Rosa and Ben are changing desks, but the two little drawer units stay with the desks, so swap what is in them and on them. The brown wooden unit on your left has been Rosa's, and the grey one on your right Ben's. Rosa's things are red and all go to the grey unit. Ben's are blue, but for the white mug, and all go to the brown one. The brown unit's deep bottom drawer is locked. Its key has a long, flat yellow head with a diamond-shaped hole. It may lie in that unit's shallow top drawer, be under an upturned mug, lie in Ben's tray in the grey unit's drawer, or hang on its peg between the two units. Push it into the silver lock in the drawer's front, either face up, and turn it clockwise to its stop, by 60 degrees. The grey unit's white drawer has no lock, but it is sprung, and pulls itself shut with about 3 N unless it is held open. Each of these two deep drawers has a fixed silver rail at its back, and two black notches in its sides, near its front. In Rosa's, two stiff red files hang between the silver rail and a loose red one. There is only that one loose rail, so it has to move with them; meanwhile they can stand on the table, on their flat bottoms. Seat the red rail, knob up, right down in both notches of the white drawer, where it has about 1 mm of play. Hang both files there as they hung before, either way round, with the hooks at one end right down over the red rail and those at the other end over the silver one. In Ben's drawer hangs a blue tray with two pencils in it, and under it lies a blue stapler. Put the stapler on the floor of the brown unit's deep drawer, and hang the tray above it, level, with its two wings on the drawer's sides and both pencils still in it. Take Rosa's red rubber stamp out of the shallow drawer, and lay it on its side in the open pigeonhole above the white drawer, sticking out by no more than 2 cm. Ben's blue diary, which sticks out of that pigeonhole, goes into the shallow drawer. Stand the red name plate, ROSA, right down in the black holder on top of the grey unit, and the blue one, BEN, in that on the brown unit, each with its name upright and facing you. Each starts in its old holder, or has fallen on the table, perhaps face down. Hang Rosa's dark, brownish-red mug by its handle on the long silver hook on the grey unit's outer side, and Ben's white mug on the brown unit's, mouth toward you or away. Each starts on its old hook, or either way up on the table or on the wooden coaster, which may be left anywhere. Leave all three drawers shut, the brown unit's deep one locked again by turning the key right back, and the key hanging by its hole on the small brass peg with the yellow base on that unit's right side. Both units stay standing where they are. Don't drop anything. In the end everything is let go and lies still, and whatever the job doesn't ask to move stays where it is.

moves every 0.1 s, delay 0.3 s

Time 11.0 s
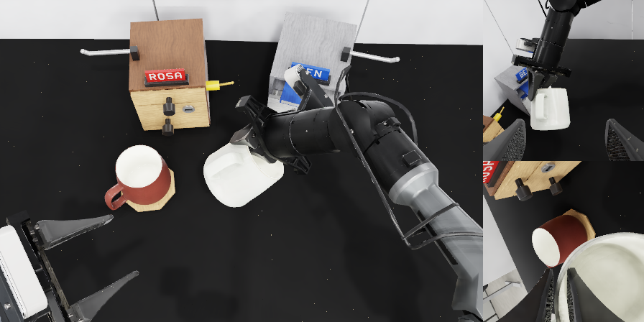C566 R498671336435571527560570461009 L470634287580535549544524413059

R501498499 L521515535496503500494
R501499500 L520516535496502500494
R501499499 L519516535496502500500
L513510524
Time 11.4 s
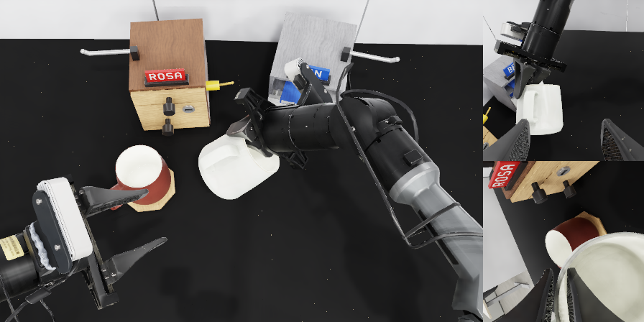C566 R497669338433568530557573462009 L476640298581540543539519410051

L512509523498501498494
L512508523499500498494
L512509525
L511509523499500498500
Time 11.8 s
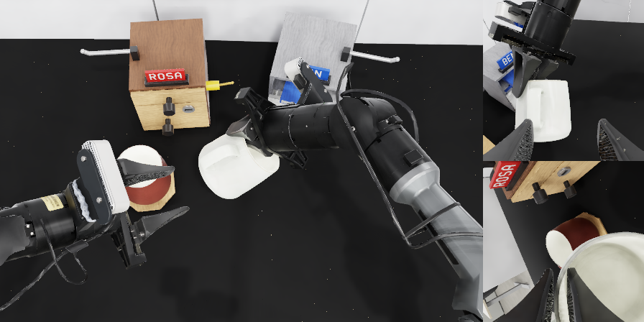C566 R497669338433568530557573462009 L481648308581544539536514408046

L508505518
L507503515
L506501513
L506501512499500498500
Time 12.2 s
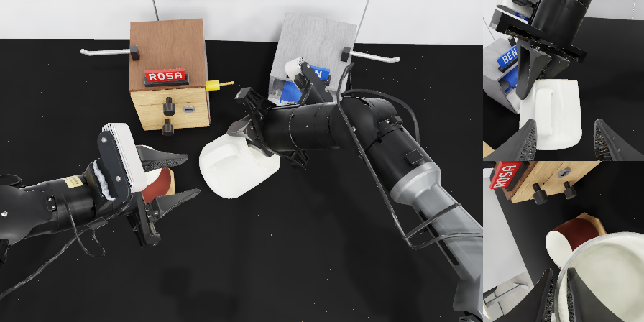C566 R497668338433568530557573462009 L484652314581545537536513407042

L505500510
L505500510
L504500509
L504500509
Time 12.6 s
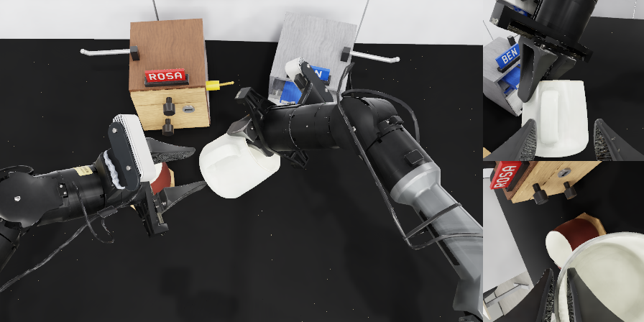C566 R497668338433568530557573462009 L486655318581545536535512407042

L503498507
L503497506
L502496504
L502495503
